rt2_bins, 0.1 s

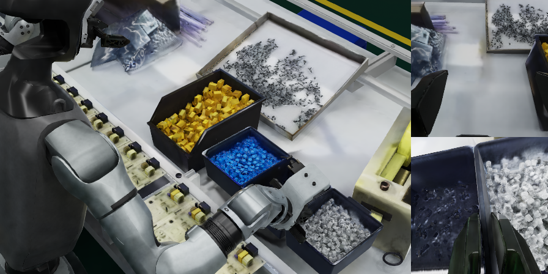R 337 -268 121, 74 5 -67, -10 -98 -18, 10. L 305 300 232, 90 3 -43, 4 -100 0, 81. Camera -210 -664 889, 47 58 -67, 78 -63 0

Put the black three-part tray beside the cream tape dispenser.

0 128 127 120 128 127 130 255 128 128 128 128 128 128 1
